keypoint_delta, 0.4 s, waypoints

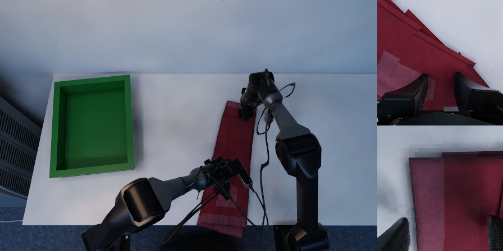R 209 1036 467, -7 100 4, -22 2 -98, 58. L 97 1043 189, 4 100 3, -48 0 88, 33. Camera 1063, 0 93 36, 100 0 0

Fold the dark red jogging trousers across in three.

R506506507493501503490498495 L499505499494500502499500495
